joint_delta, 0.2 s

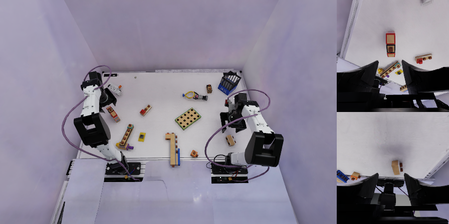R joints -8 79 55 -61 -4 -8, 203 -326 87, 9 5 -99, 1 -100 -5, 81. L joints 16 100 90 -64 -7 -24, 336 411 151, 23 20 -95, 66 -75 0, 70. Camera -178 27 953, 51 1 -86, 0 -100 -2

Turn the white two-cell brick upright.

R448521525441478588501 L500500500500500500501
